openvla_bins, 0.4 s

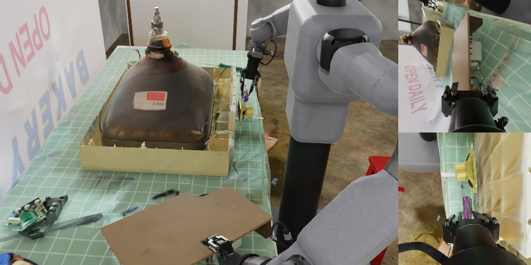R 208 -173 1772, -17 85 51, -98 -19 -1, 30. L 17 283 918, -45 8 89, 28 96 6, 57. Camera 843, 0 -85 -53

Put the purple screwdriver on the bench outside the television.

127 136 133 128 128 128 0 123 128 138 127 126 127 163
